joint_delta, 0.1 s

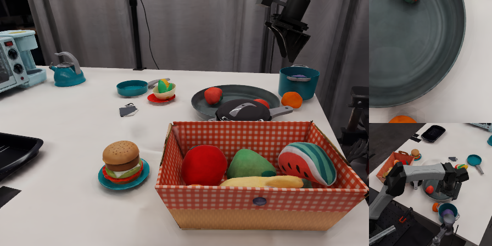R joints -34 129 115 -67 -18 -49, 386 -236 139, 32 16 -93, 30 -95 -6, 74. Camera 379 531 318, 37 -80 -48, -92 -39 -5

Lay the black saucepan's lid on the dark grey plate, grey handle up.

R546435465492470473499
